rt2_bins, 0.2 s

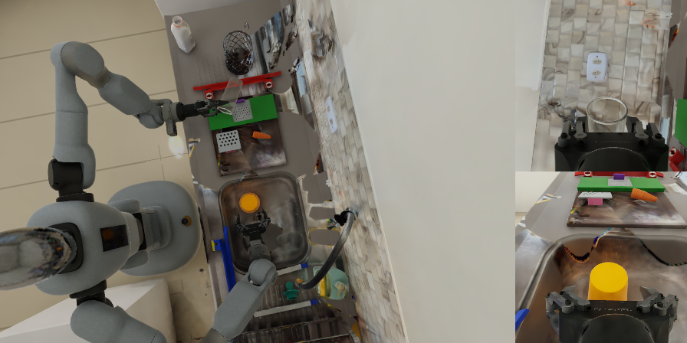R 519 -5 -3, 0 77 -64, 100 0 1, 97. L 515 392 190, 98 -11 16, 15 -10 -98, 57. Camera 537 16 1456, 3 9 -100, 98 -19 1

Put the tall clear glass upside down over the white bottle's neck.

0 128 128 127 128 129 128 9 120 148 133 153 119 131 216
